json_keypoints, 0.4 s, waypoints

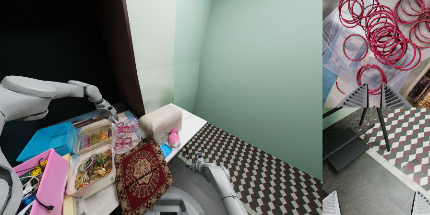R 429 -236 -200, 48 -2 -88, 0 -100 2, 119. L 639 439 117, 22 -11 -97, -87 43 -25, 20. Base. Camera 49 26 651, 84 2 -55, 1 -100 -2
{"right": {"points": [371.6, -233.9, -94.8, 429.3, -166.8, -201.5, 429.3, -305.6, -198.5]}, "left": {"points": [612.5, 452.4, 233.2, 621.6, 448.0, 112.0, 656.9, 430.8, 122.0]}, "base": [0.0, 0.0, 0.000]}

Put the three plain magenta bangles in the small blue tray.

{"right": {"points": [371.5, -234.0, -94.7, 429.3, -166.8, -201.3, 429.3, -305.6, -198.4]}, "left": {"points": [612.6, 444.7, 181.6, 612.1, 444.7, 59.6, 652.7, 432.1, 67.1]}}
